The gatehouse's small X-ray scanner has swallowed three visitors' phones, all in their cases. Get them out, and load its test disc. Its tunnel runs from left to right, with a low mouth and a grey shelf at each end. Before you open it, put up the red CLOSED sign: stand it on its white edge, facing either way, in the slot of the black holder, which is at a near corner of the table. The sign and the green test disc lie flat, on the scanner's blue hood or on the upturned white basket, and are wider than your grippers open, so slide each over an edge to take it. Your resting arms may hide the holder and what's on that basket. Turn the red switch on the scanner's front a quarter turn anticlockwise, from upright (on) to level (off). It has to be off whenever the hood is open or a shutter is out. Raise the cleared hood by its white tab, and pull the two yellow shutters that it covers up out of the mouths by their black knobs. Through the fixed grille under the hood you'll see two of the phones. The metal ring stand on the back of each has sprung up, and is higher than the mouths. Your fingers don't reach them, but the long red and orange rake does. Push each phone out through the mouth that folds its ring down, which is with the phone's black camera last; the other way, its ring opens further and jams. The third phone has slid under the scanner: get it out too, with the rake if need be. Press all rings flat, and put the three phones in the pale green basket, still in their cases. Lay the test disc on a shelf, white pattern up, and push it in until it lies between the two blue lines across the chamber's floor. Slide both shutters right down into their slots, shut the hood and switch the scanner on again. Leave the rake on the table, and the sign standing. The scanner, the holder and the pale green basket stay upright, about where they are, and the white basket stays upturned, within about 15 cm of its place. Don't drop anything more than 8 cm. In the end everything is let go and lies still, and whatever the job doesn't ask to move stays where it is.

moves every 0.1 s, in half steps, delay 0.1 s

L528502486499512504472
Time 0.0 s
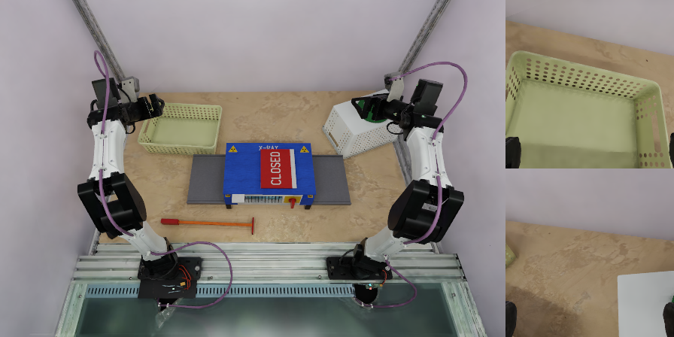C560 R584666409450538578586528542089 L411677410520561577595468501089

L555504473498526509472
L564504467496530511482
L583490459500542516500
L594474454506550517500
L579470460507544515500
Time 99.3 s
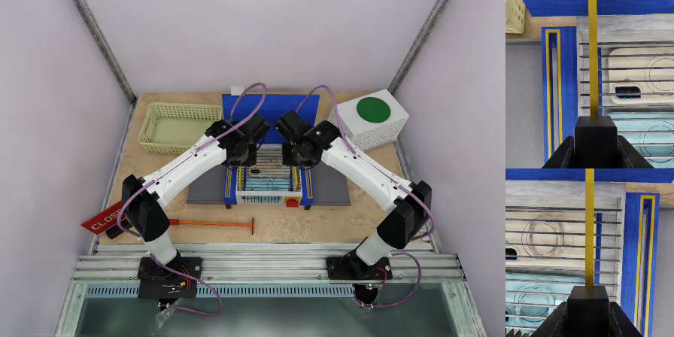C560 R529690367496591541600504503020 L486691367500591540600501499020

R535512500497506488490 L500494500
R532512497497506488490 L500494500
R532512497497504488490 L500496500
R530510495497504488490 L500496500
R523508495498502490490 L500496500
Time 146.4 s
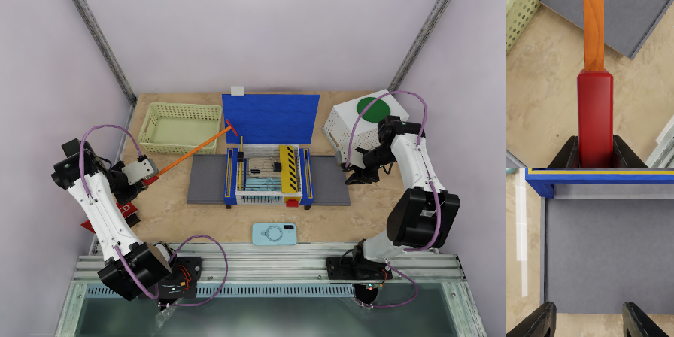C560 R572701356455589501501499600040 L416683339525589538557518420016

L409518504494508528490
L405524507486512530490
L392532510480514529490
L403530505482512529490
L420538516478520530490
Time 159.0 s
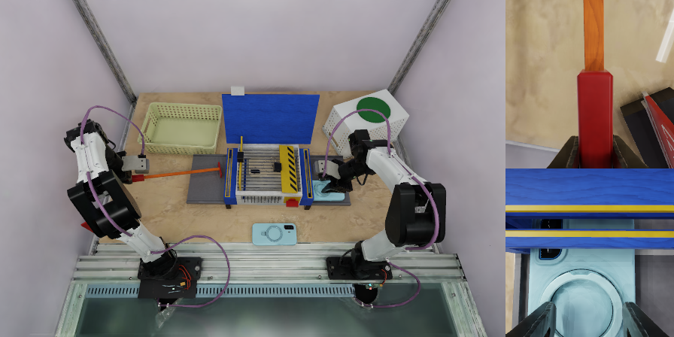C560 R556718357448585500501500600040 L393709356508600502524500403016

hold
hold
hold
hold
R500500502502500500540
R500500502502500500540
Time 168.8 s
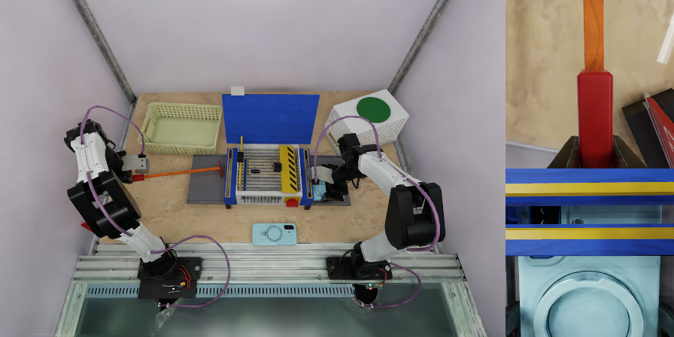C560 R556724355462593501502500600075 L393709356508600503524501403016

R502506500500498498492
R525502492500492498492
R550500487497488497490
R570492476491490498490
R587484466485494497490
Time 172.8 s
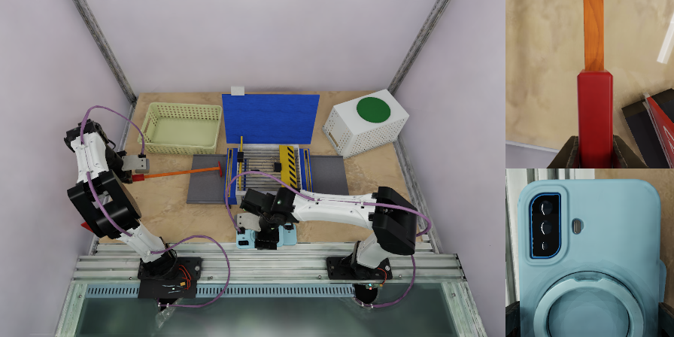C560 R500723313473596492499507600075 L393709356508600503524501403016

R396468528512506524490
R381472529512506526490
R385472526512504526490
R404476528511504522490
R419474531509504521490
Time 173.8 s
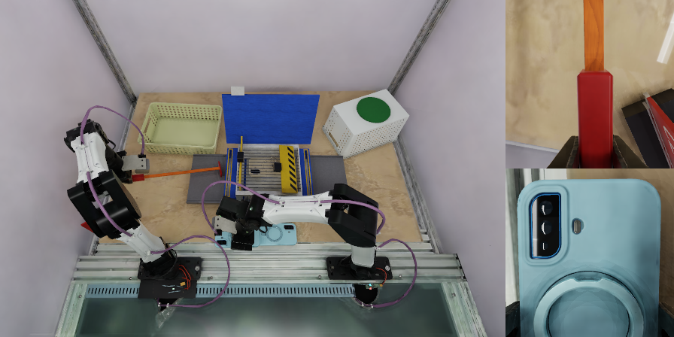C560 R483733316471596498501502600075 L393709356508600503524501403016

R440462526507502521490
R442462525506502519490
R444462525506502519490
R448458524506502519490
R452454523506502519490
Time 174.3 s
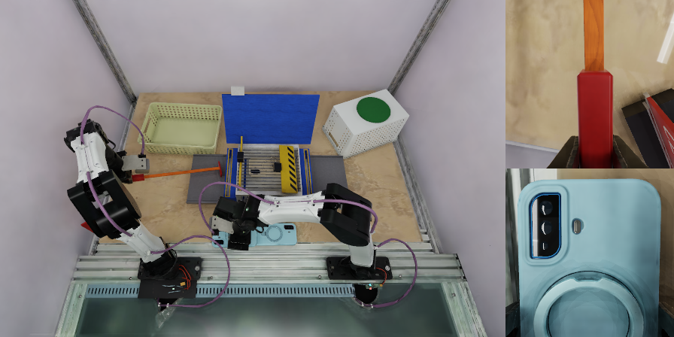C560 R480735317470595498501502600075 L393709356508600503524501403016

R454452523506502519490
R454452523506502517490
R459456519506502517490
R473470516505502511490
R490486508
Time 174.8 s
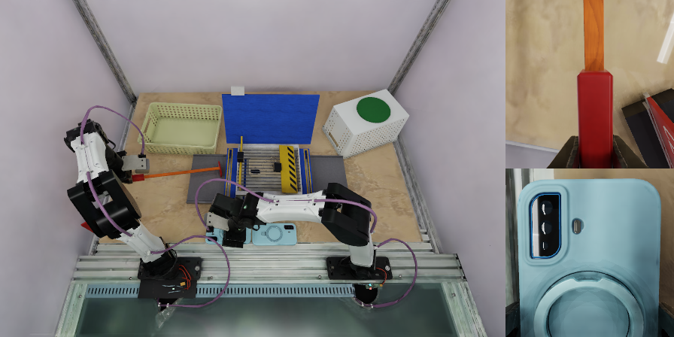C560 R475731319464593501501500600075 L393709356508600503524501403016

R501494504
R500494502
R500496502
R500496500
hold
hold
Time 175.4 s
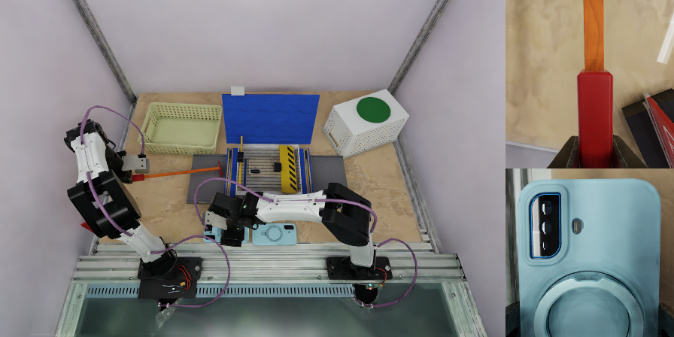C560 R473730320463593501501499600075 L393709356508600503524501403016

hold
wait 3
R499522504500500502490 L512502518500504500490
R494546510501500504490 L526504535500506500490
R498560511 L540506552500512500490
R508574508500500498490 L547508563500516500490
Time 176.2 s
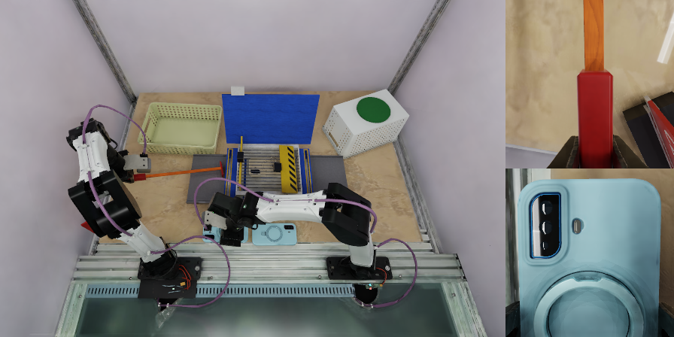C560 R472730320461592502501498600075 L395709358508600502522500402016

R517568504497500495490 L546506570502518502490
R515550503497500495490 L546504570502518502490
R509532502 L547504571504518501490
R508526500 L547504571504518499490
R508528498500498498514 L549506573506516499490
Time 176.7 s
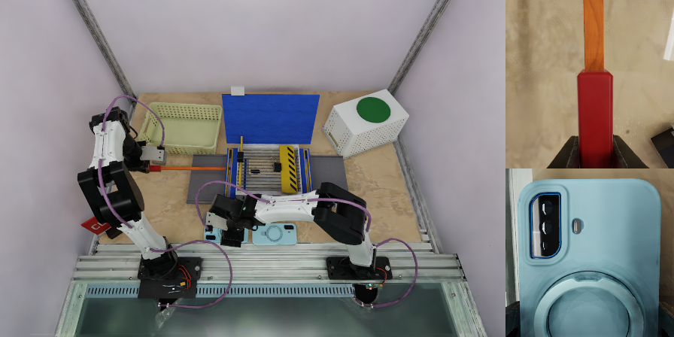C560 R473736321462592502502499600075 L406710368509600500508499400016

R510528498500498498512 L552504574508516498490
R510526498499498496510 L550512556507510494490
R516526496497498495500 L546518541506504492490
R523504495495498489500 L543522525504498491490
R529478491495498487500 L545528519502496489490
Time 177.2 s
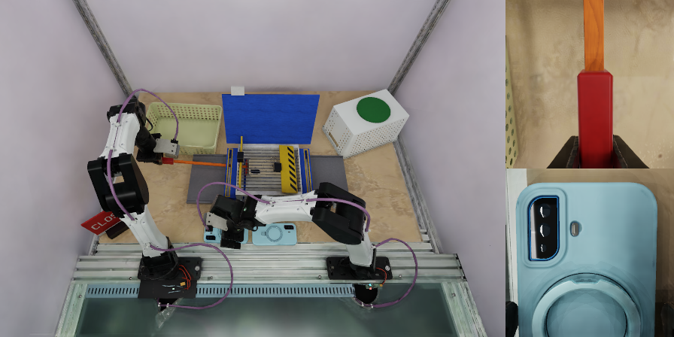C560 R473737321460592503502498600086 L415712377511599501500501400016

R505456493496498491500 L558532514502496489490
R478436495497498497500 L571532513501496487490
R472438496 L563524515502498489490
R478454495500498502492 L569516515504498491490
R500482490497500495492 L573512514504498491490
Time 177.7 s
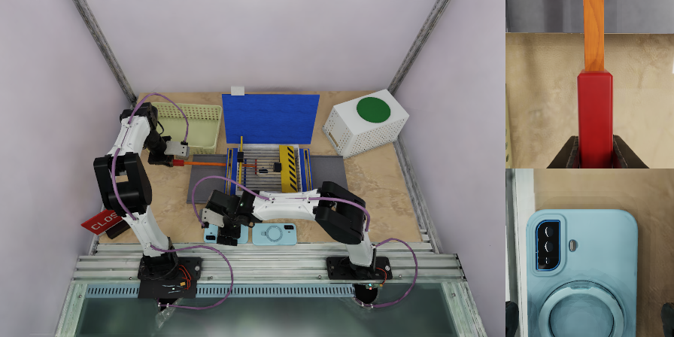C560 R470731322460592503502498600085 L423717377515599500501500400016

R510492488496500493484 L589516511502498491490
R504490491497500495484 L599512511504498491490
R500488492499500496484 L599508511504498491490
R499488494500500498484 L592506508504496491490
R497492495500500500484 L588504507504498491490
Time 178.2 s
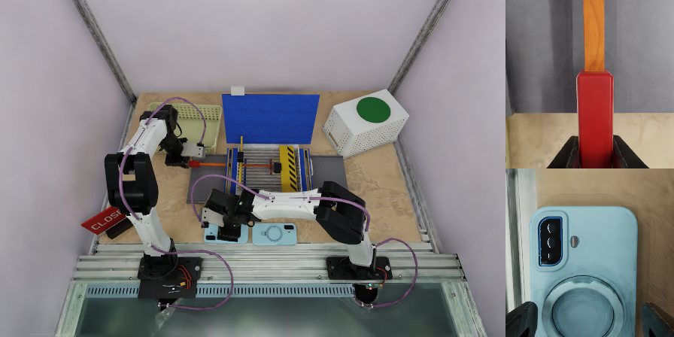C560 R471730322462593502502499600060 L437720377518598499501499400016

R499498494500500500484 L597504505504500489490
R495508497500500502488 L606504505504500489490
R491518498501500504493 L610504506505500487490
R491526498 L608508504503502487490
R492534500 L601510504503502487490
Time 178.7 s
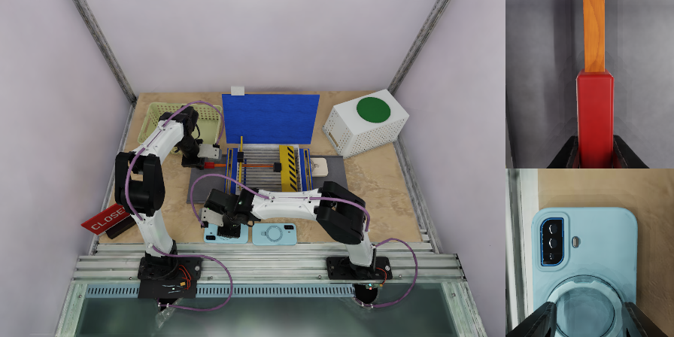C560 R470730322463593502502499600039 L451721377518598500500500400016

R497540497500498502500 L571508507501502487490
R505546495500498498500 L549508507502500489490
R507540494 L531508509500500490490
R507532494 L525506511500500490490
R509530494 L525506511500500490490
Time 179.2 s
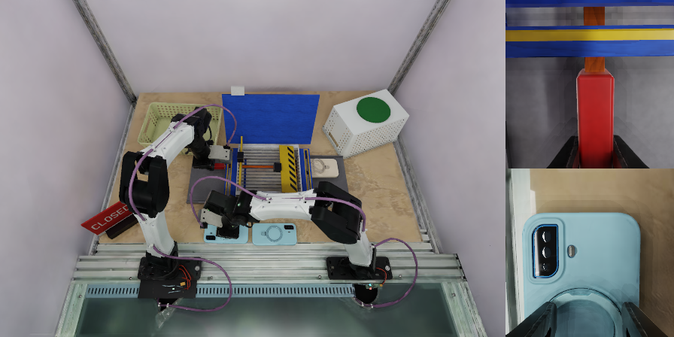C560 R469733322462592502502499600039 L459721376519598500500500400016

R509528494 L525506511502500489490
R517514492499498494500 L523504511502500491490
R523496491498500490500 L519500512505502493490
R521480491498500492500 L514496509503500495490
R519470492498500492500 L508494506
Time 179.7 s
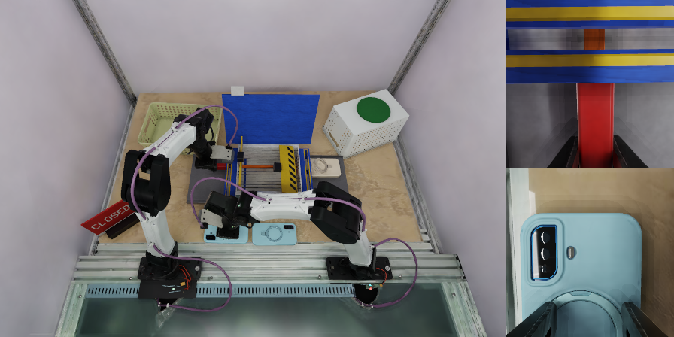C560 R469733322461592502502499600039 L461723377522598500500500400016

R515460493 L505494505
R511454495499500496500 L503494503
R503448497 L501494504
R496442501501500506500 L501494504
R491436504502500510500 L501494504
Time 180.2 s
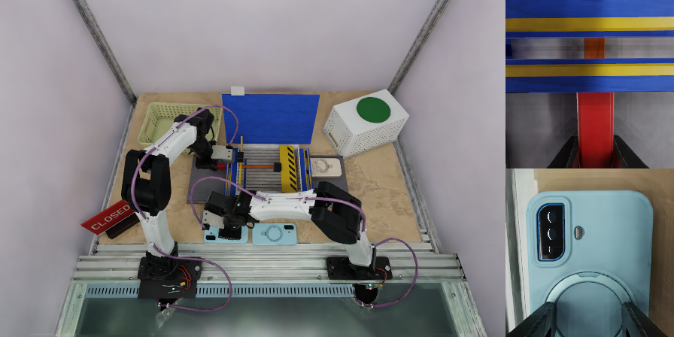C560 R472733321467594500502501600039 L462723377523597500500500400016

R489434505504500509500 L501494504
R487430505505500511500 L500496502
R485432505505500511500
R489436505505500511500
R490442502505500511500
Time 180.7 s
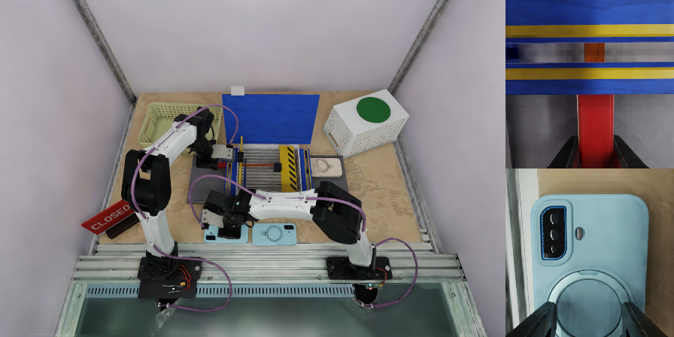C560 R472732321467595500502501600039 L462722378523597500500500400016

R490444502505500511500
R488444503505500511500
R489444505505500511500
R489448505505500511500
R491464504502500508500
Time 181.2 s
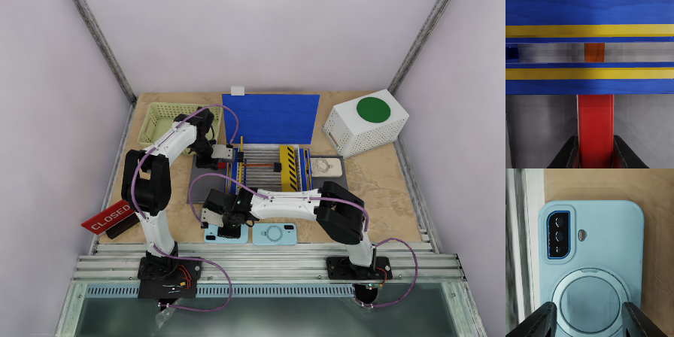C560 R471727321465594501502500600039 L462722378523597500500500400016

R497488503
R502506502
R506514499
R504514501
R502512502
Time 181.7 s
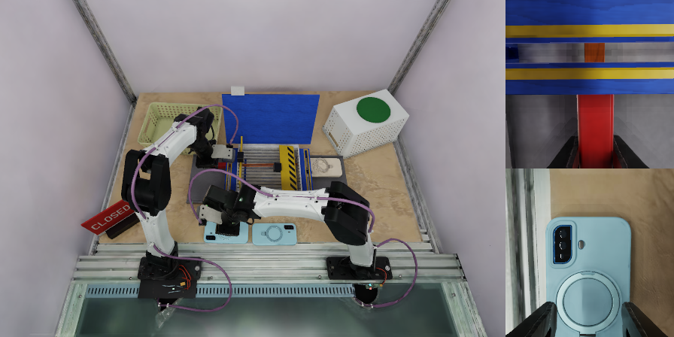C560 R470723321462592502502499600039 L462722378523597500500500400016

R502512502
R502512502
R502512502
R502512500
R502510500
R502510500
R502510500
R502506500
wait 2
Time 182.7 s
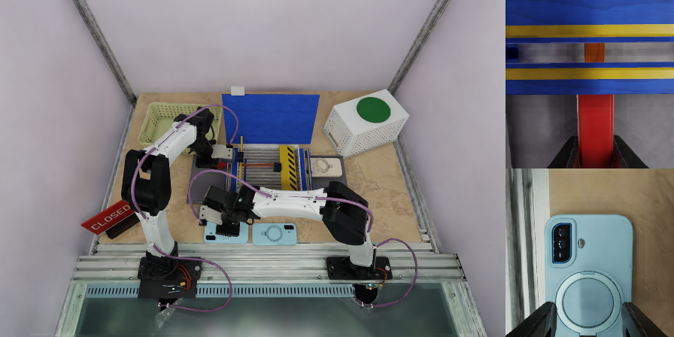C560 R470724321463593501502499600039 L462722378523597500500500400016

hold
R520478496500500498500 L481496496500504500490
R537456490499498494500 L462494494498508502490
R556432483500498490500 L444492490499510504490
R552426484501498494500 L446492488497510507490
R557410489502496500500 L433488484498510509490
R561408497503496503500 L424490480494508510490
R573408498503494503500 L408488482494508512490
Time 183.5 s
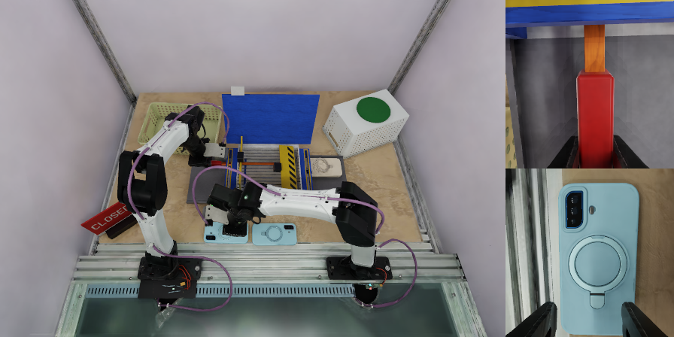C560 R478717319468595500501501600039 L456721379525597501497502400016

R563430496502494502500 L422490483494506512490
R573440504 L422488483494506512490
R578450509502494498500 L419484485497508513490
R591448512499494496500 L409482486497508515490
R574452510502494498500 L419482487497506515490
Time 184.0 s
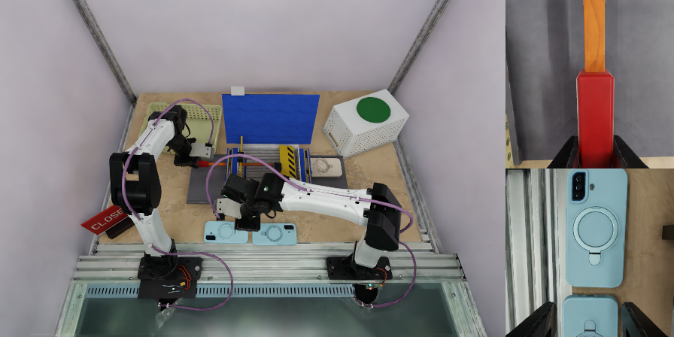C560 R488705320466594500500500600039 L443720378524597500497501400016

R572448510500492502500 L416482484495506515490
R574452512500492500500 L414480480494506518490
R587450521500492500500 L403478479492504518490
R571458515500494500500 L419482477491504516490
R570456511500492502500 L423476485493502516490
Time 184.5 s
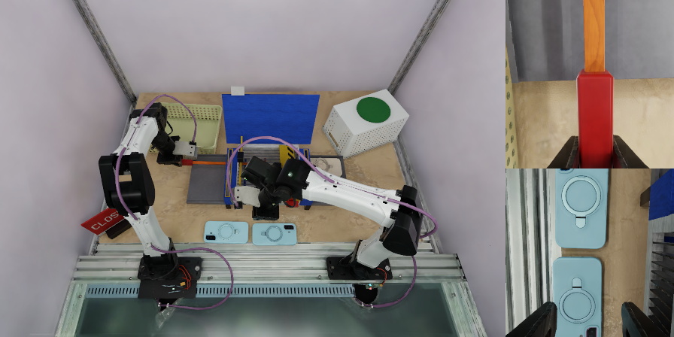C560 R500697326465594501500499600039 L429717378519598501498502400016

R572458510500490502500 L426472490496504517490
R584452518500490502500 L418464498498502519490
R569458515500492502500 L431474495495500515490
R568456509503490503500 L433484474492494512490
R568454509503488505500 L436496453490492508490
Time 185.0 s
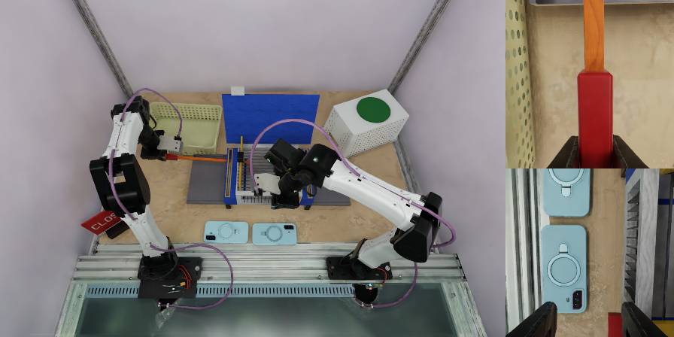C560 R512691331465594500500499600039 L417711380512599506500506400016

R576444520504490509500 L429498438487488507490
R561448515504492509500 L442498443487490507490
R558448514506488509500 L447498436487490507490
R560452513506486509500 L447502430487488507490
R574452520508488510500 L438504418487482507490
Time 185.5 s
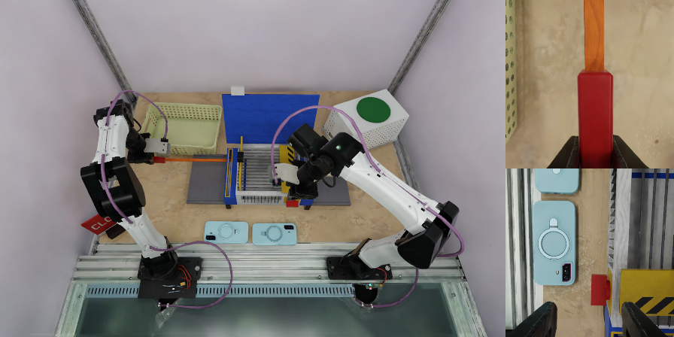C560 R524686336463593500498499600039 L407709375511599506508505400016

R561456515508490508500 L445502430489486507490
R556462514508488508500 L449502436489488507490
R556468520508488508500 L451504437489490507490
R567474534508492508500 L445508428487486505490
R556478528508492506500 L451506435487488505490
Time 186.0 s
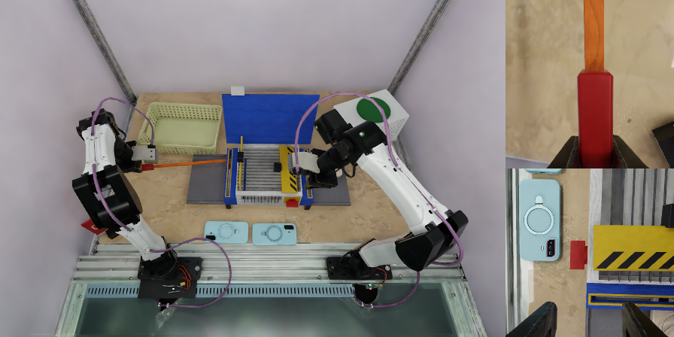C560 R537682344460592503499496600039 L398708366510599507520505402016

R547488528505490505500 L467506452487494505490
R544502533501490504500 L488508466487502505490
R553510543499492504500 L497512470486504503490
R546508539500494502500 L497512470486504503490
R543510535501492504500 L495510470486504503490
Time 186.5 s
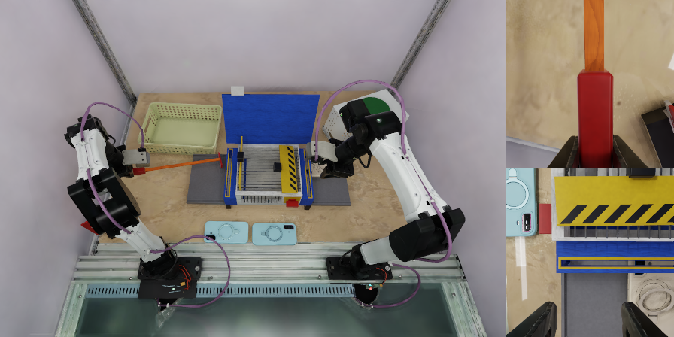C560 R549684353460591505502495600039 L393708362509599508526506403016

R541512538499494504500 L496510472487504505490
R549518546497496507500 L496508474487502505490
R542514540 L497506478490502502490
R537518539499494506500 L497502486494500501490
R536516543504492507500 L498500492
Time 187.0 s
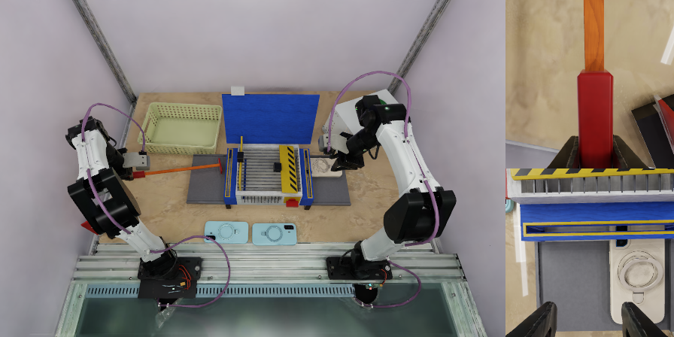C560 R559690362459591502503499600039 L393709359508600503524501403016

R540520552504494507500
R535518545504494507500
R527516539504494507500
R520508534506494507500
R518504533506496507500
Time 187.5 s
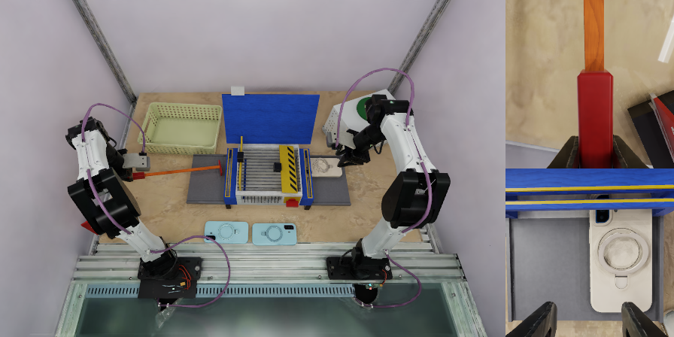C560 R567697370458591500502501600039 L393709358508600502523500403016

R517504529505496505500
R514502524505496505500
R510500518505496505500
R508496517503498505500
R508496517503498505500
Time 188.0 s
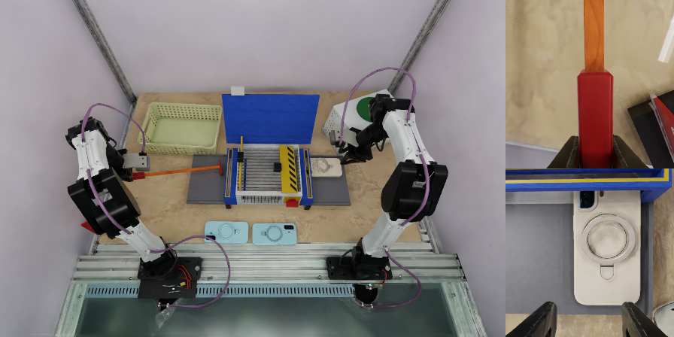C560 R570700374457590500502501600039 L393709358508600502523500403016

R506496517503498505500
R508496517503498505500
R505494511503498505500
R502490510503500505500
R499488504503500505500
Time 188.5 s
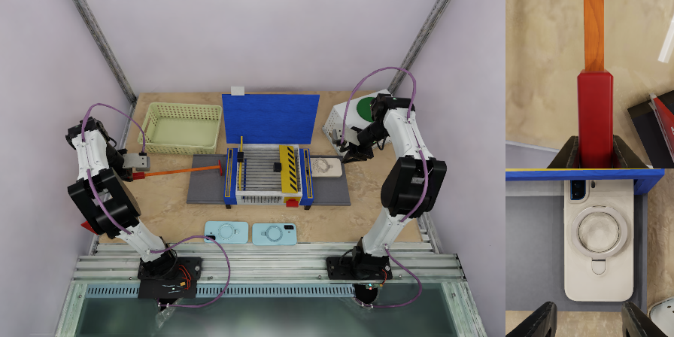C560 R572702377457590500502501600039 L393709358508600502523500403016

R497486505
R497486503
R497486503
R498488502
R500492498
R499496496
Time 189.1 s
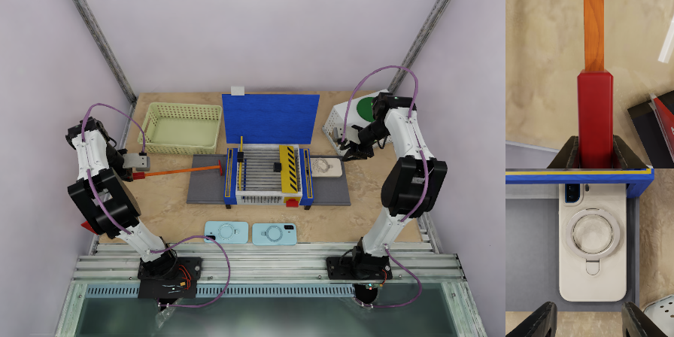C560 R572701378455589502502499600039 L393709358508600502523500403016

R499500494
R499500494
R499500494
hold
hold
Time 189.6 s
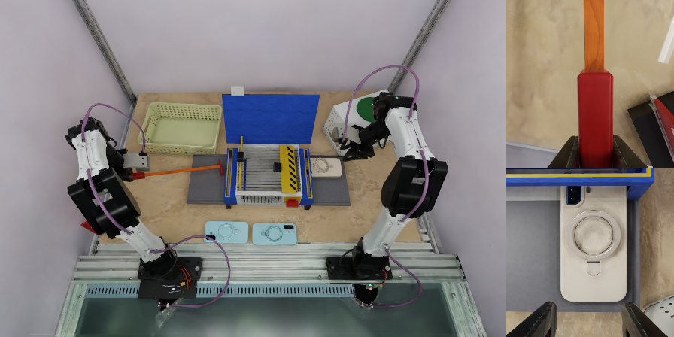C560 R572700377455589501502499600039 L393709358508600502523501403016

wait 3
R476516512504502499500
R453534521508504498500
R435548531510506500500
R437546529510506500500
R439546522510504500500
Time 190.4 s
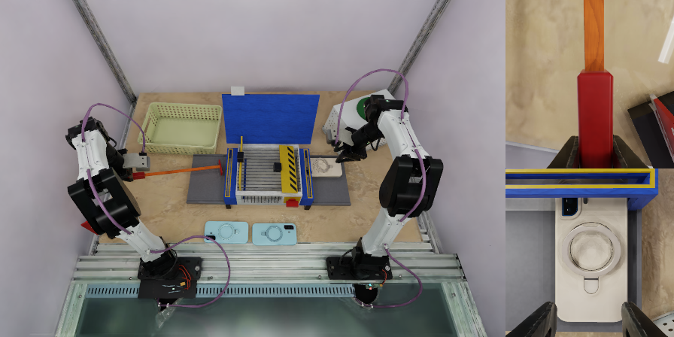C560 R566705379455589501501499600039 L393709358508600502523501403016

R441550513508502500500
R439558501504500499500
R453560502
R475560506
R493562506502504500500
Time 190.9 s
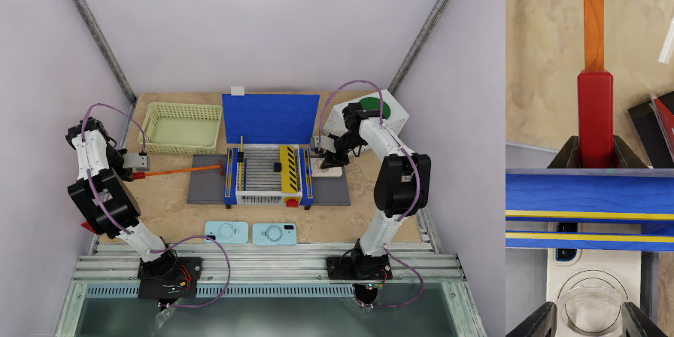C560 R556715378455589500499499600039 L393709358508600503523501403016

R498562498500504498500
R498548498
R500540498
R500530498
R500526498
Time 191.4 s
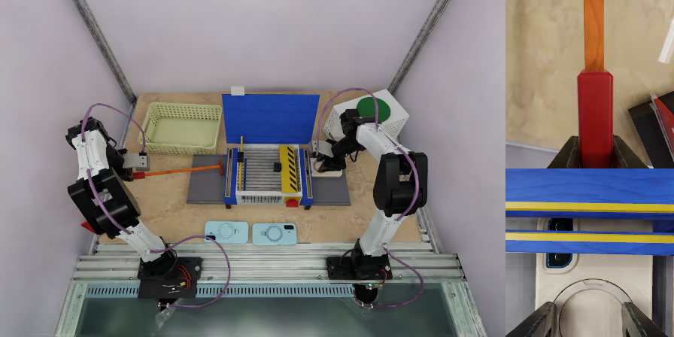C560 R556720378454589501500499600039 L393709358508600503523501403016

R500526498
R499506494497502497500
R500484492
R510476498
R522468505
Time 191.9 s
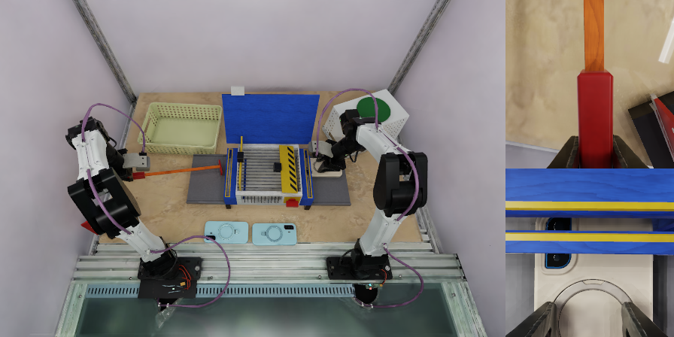C560 R556720378454589501501499600039 L393709358508600503523501403016

R520468508
R516474507
R514484499
R510488498
R511488502
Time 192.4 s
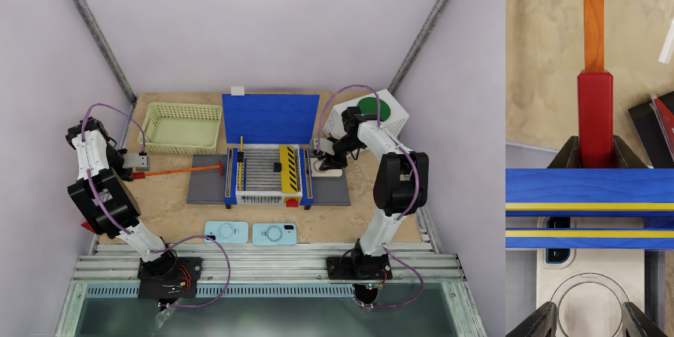C560 R556718378454589500501500600039 L393709358508600503523501403016

R511488502
R509490502
R507492503
R504496501
R502496502
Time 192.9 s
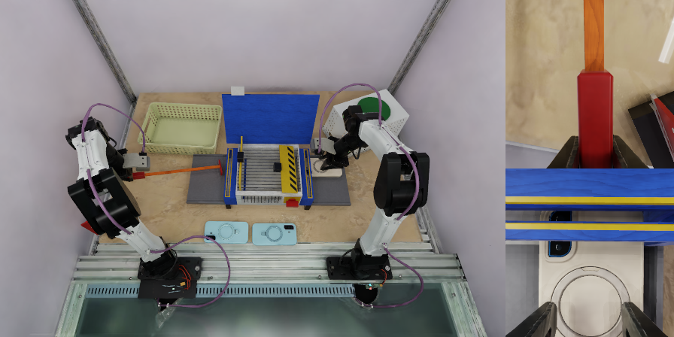C560 R557717378455589500500500600039 L393709358508600503523501403016

hold
hold
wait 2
R498498502502500502540
R498498502502502502540
R498498502502502502536
